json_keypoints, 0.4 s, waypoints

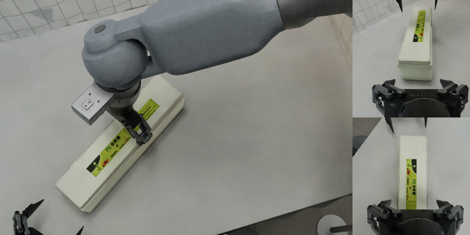R 366 76 129, -9 13 -99, 84 55 0, 102. L 243 242 61, 55 -51 -66, -75 -65 -12, 102. Camera 103 32 1021, 28 -8 -96, -28 -96 0
{"right": {"points": [376.8, 60.3, 247.8, 315.5, 42.4, 129.4, 417.3, 109.3, 129.2]}, "left": {"points": [177.1, 303.9, 140.0, 197.1, 202.6, 53.8, 288.6, 281.8, 68.0]}}

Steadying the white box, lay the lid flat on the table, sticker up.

{"right": {"points": [373.8, 64.7, 198.9, 312.7, 46.6, 80.4, 414.7, 113.1, 80.2]}, "left": {"points": [208.9, 275.5, 105.3, 228.9, 174.2, 19.0, 320.4, 253.3, 33.3]}}
